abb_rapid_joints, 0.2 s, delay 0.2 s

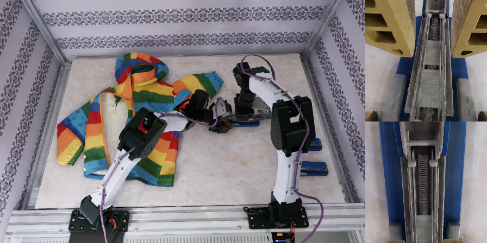R joints 11 119 94 -64 0 103, 389 -222 46, -1 0 -100, -100 2 1, 21. L joints -39 146 97 19 42 22, 389 -184 11, 4 -93 -38, -100 -4 0, 59. Camera -150 8 953, 49 1 -87, -2 -100 -1
T_ROB_R: MoveAbsJ [11.3,119.5,93.8,-64.1,-0.3,102.9], vmax, fine, tool0;
T_ROB_R: g_MoveTo 20.6;
T_ROB_L: MoveAbsJ [-39.2,145.9,96.8,19.4,42.1,21.7], vmax, fine, tool0;
T_ROB_L: g_MoveTo 59.3;

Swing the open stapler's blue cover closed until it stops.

T_ROB_R: MoveAbsJ [5.0,116.2,106.5,-79.6,-3.8,96.3], vmax, fine, tool0;
T_ROB_R: g_MoveTo 62.4;
T_ROB_L: MoveAbsJ [-39.3,145.7,97.0,17.8,42.5,21.9], vmax, fine, tool0;
T_ROB_L: g_MoveTo 45.1;
